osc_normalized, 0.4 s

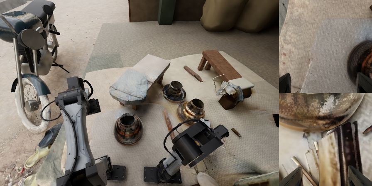R 239 -400 33, 58 -11 -80, -17 -99 1, 55. L 221 248 271, 38 20 -90, 40 -92 -3, 79. Camera -120 -28 802, 67 3 -74, 5 -100 1

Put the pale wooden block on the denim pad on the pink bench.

[-0.001, -0.001, -0.001, 0.000, 0.000, 0.000, -0.10, 0.002, 0.000, 0.002, 0.000, 0.000, 0.000, -0.62]
